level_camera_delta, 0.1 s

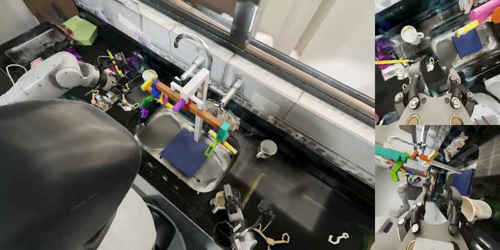R 148 775 137, -14 16 98, 38 92 -9, 50. L -258 728 547, 58 77 28, 44 0 -90, 42. Camera 931, 0 89 45, 100 0 0

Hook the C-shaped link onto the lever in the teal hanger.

R507502477494482493501 L500500500500500500501
